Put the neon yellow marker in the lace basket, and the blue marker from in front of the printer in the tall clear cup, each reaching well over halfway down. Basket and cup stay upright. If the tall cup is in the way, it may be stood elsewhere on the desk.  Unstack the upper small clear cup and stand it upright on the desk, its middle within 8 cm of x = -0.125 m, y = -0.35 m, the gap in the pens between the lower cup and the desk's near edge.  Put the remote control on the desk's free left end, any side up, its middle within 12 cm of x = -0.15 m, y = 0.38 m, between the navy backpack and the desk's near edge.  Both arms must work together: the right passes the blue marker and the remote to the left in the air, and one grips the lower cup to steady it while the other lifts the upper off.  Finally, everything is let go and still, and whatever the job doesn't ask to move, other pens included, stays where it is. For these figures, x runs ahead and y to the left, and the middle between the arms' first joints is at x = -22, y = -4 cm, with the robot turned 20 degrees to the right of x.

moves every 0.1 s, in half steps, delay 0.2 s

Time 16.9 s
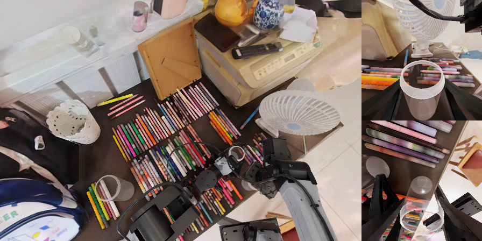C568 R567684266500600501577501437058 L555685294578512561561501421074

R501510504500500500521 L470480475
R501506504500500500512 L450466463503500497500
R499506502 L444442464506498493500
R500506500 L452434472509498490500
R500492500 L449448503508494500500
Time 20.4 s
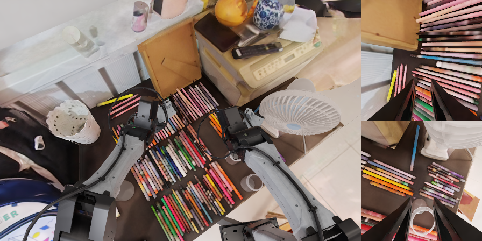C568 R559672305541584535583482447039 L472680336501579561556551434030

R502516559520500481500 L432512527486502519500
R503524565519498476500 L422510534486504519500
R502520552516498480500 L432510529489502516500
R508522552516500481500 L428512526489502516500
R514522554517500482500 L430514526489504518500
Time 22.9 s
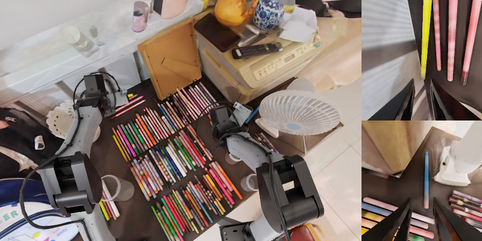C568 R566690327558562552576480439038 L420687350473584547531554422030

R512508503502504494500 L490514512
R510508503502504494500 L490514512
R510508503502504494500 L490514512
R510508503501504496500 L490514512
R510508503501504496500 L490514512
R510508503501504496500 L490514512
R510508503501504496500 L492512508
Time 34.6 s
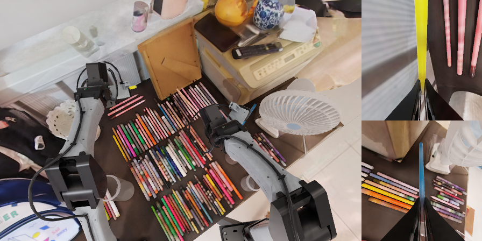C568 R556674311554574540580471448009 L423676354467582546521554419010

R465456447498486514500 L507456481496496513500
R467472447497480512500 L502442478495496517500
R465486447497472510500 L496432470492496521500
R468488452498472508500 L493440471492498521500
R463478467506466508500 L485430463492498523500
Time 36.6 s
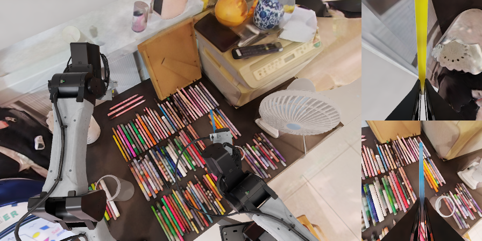C568 R534662293498571570597485517009 L415631331430563533497543410010

R458452501532458511500 L454450440474492532500
R457452492536452512500 L448450434469490537500
R457448490540452511500 L448448434469488537500
R461450498534464512500 L459466447473490530500
R462448496535464510500 L461478454471490529500
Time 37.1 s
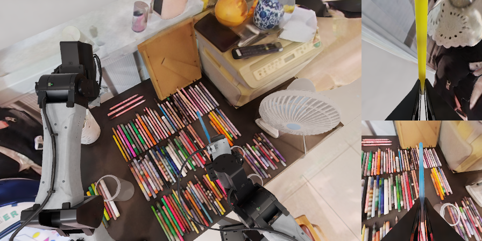C568 R529660290478562575591485540009 L409621322419553525493534406010

R462448494537462510500 L462484456469488529500
R471454494532468511500 L467492462472490525500
R471450494534468512500 L472500467473490522500
R471450494534470512500 L476504473474490520500
R472452490535470510500 L477502477479490517500
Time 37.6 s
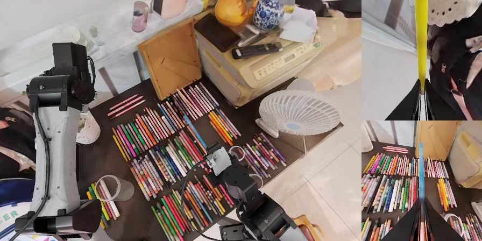C568 R524656287460551576581480556009 L404617316412544516493522403010

R477454494530476510500 L479506480479492515500
R478452496528480510500 L482510483480492513500
R479454494528480510500 L483512485480494511500
R479456492528480510500 L485512486482494512500
R483458495526484511500 L487514488483494510500
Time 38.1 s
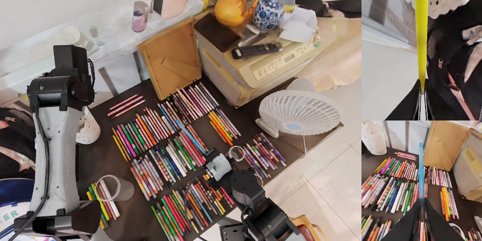C568 R521655285449544574573476564009 L403616315409540512494517402010

R485460496524486511500 L487510488485494508500
R487460496524486511500 L488504490490494507500
R490460499520490510500 L488506490488494507500
R491462502518494509500 L488506490488494507500
R491464502516496509500 L488506490488496507500
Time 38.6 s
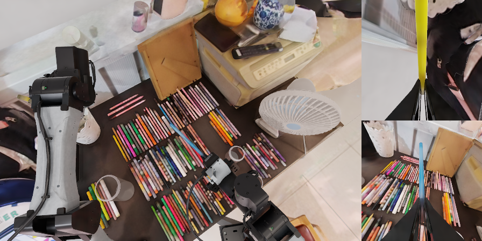C568 R520654283444539573569473567009 L402617314409539511494515401010

R493462502516496511500 L488506492490496506500
R495464503516496511500 L488508492490496506500
R493464502516496511500 L490508493490494506500
R493466504516498509500 L490508493490496506500
R495468505514498508500 L490508493490496506500
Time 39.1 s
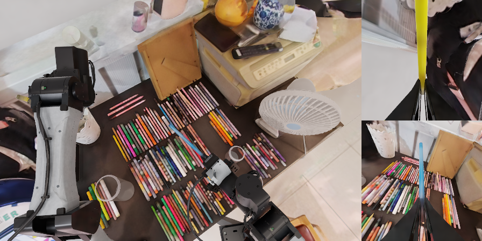C568 R520653283443539573568472568009 L402617314409539511494514401010

R495468503514498508500 L490508493490496506500
R497466503514500510500 L490508493490496506500
R495466503514498510500 L490508493490496506500
R495468503514498508500 L490508493490496506500
R495468503514498508500 L490508493490496506500
R495468503514498508500 L490508493490494506500
R495468503514498510500 L491508493490496506500
R495468503514498510500 L495508496493496504500
R495466503514498510500 L496510499493498502500
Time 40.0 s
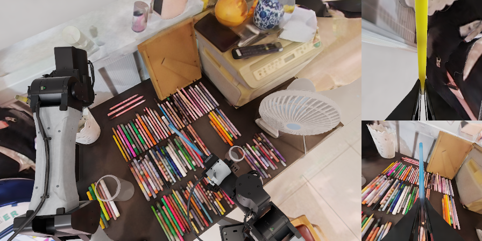C568 R520653283443538573568472568009 L401616313408538509495513401010

R495468503514498508500 L496510499493498502500
R495468503514498508500 L496510499493498502500
R495468503514498510500 L498510499493498502500
R495468503514498510500 L496510499493498502500
R495468503514498510500 L496510499493498502500
R495468503514498510500 L496510499493498502500
R495468503514498508500 L498510499493498502500
R495468503514498508500 L496510499493498502500
R495468503514498510500 L498512501493498502500
R495468503514498510500 L498512501494498500500
R495468503514498510500 L498512501494498500500
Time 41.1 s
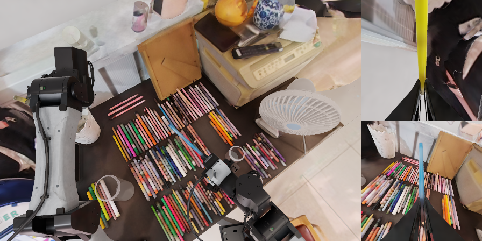C568 R520653283443538573568472568009 L401616313408537509496513401010

R495468503514498508500 L498512501494498500500
R495468503514498508500 L497510503
R495468503514498510500 L497510503
R495468503514498510500 L498510506
R495468503514498510500 L498510506
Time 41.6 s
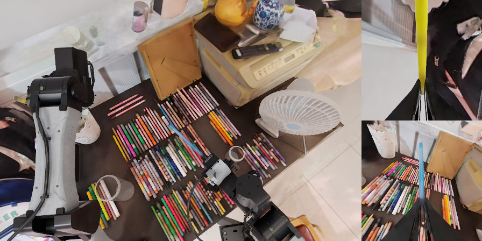C568 R520653283443538573568472568009 L401616312408537508496511401010

R495468503514498510500 L498510506
R495468503514498510500 L498510506
R495468503514498510500 L498512506
R495468503514498508500 L497532512492498500500
R495468503514498508500 L496552515487498496500
R495472503512498508500 L495582517485498496500
R495476503510500507500 L495610517485498496500
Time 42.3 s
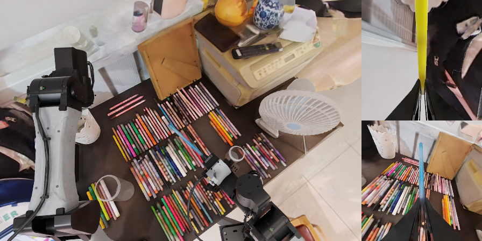C568 R520652283443537573568472568009 L401617313408538508496510401010

R495478503510500507500 L498604516487498496500
R497478503510500507500 L500588516
R499478504509500507500 L500578516509498498500
R499478504509500507500 L501570513509500498500
R498476501509500507500 L499558510511500499500
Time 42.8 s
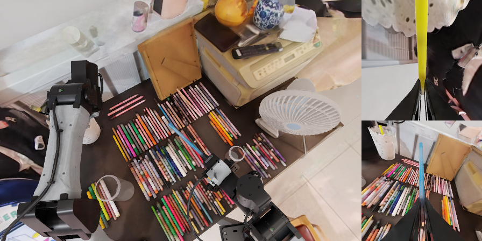C568 R520652284442536573568472568009 L400636314408539503497499400010

R498476501510498507500 L499540510515500498500
R498476501509498507500 L500524508513500499500
R496478501509498507500 L498526508509500498500
R497478503509500505500 L498526506507500498500
R497478503509500505500 L497528503
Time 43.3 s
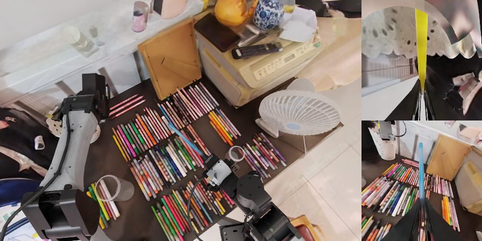C568 R520652283442536573568472568009 L400647314408539504497502400010

R497478503509500505500 L499520502
R498476501510500507500 L499518504
R499474502510500507500 L501518504
R499476504510500507500 L499522502
R499478504509500505500 L499524502
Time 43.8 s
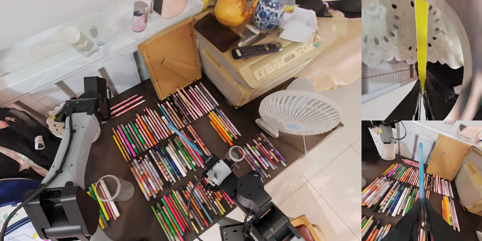C568 R520652283442536573568472568009 L400650315408539504497503400010

R497478503509500505500 L499524502
R498478501509500507500 L499522502
R498476501509500507500 L501516502
R497476503510500507500 L502514501
R497478503509500505500 L502512501
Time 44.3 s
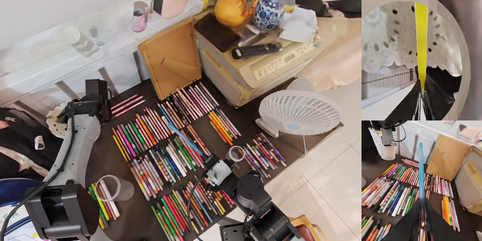C568 R520652283442536573568472568009 L400653315408539504497504400010

R497478503509500505500 L502512501
R499476504509500505500 L502510501
R499476504510500507500 L500510500
R499476502510500507500 L500510500
R498476501510500507500 L502510501
R498478501509500505500 L502510501
R497478503509500505500 L502510501
R497478503509500505500 L502510501
R499478504509500505500 L502510501
R499476504510500507500 L502510501
R499476504510500507500 L502510501
R498476501509500507500 L502510501
R498478501509500505500 L502510501
R498478501509500505500 L500508500
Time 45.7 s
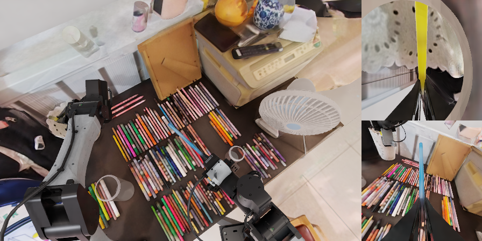C568 R520652283442536573568472568008 L400653315408539505497505400010

R497478503509500505500 L501508498
R499478504509500505500 L501506498
R499478504509500505500 L501506498
R499476502509500507500 L499506498
R498476501509500507500 L499504498
R498476501509500507500 L499506498
R498478501509500505500 L499504498
R498478501509500505500 L499504498
R499478504509500505500 L499504498
R499478504509500505500 L499504498
R499478504509500505500 L499504498498498499514
R498476501509500507500 L499504498498498499509
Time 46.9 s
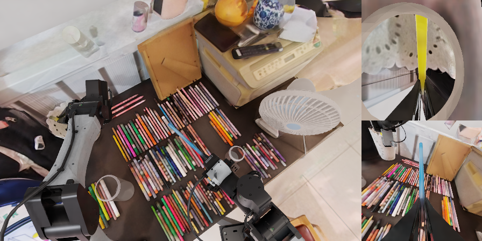C568 R520652283442536573568472568008 L400654315408540505497505400010

R498476501509500507500
R498476501509500507500
R498478501509500505500
R498478501509500505500 L499502504
R499480504509500505500 L499502504
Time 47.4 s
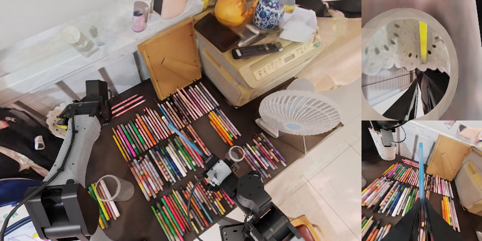C568 R520652283442536573568472568009 L400654314408540504497504400019

R499480504509500505500 L503488505
R499482504507500504500 L503474505
R498482501507500504500 L518444503
R498482501507500504500 L532422498
R498482501507500504500 L544444489506500485500
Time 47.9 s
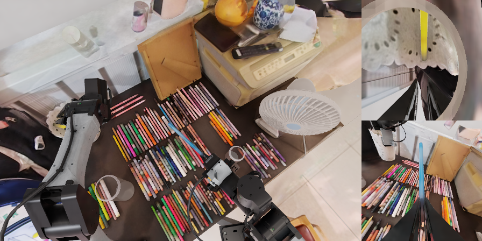C568 R519651284442535573568472568009 L400650315408540504498505400019

R499482504507500504500 L551476479512498472500
R499482504507500504500 L554512469515496461500
R499484504507500504500 L553514467521492454500
R498486501505500504500 L556502470528490452500
R498488501505500504500 L560490471532488451500
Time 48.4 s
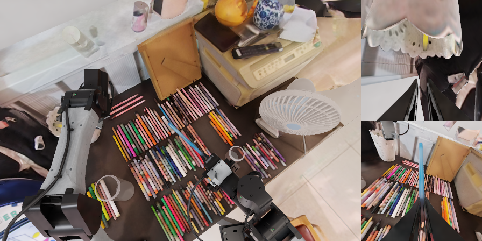C568 R519651284442534574568471567008 L407645313415553505502512401019

R499488502 L566486473535486449500
R501488502 L567488475533484449500
R499488502 L567494477529482448505
R498490501 L566496479529480448505
R499490502 L568496479527480449506
